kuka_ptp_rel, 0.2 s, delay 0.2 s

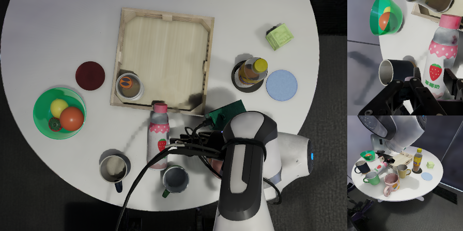R joints -15 29 -10 -118 56 109 104, 524 -56 155, 8 76 -65, 28 -64 -72, 40. Camera 539 -33 1078, 5 -1 -100, 2 -100 1

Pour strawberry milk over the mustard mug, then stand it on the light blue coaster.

PTP_REL {A1 2.24, A2 0.17, A3 -0.24, A4 -0.16, A5 -2.22, A6 2.95, A7 4.01}
GRIP(88.2)
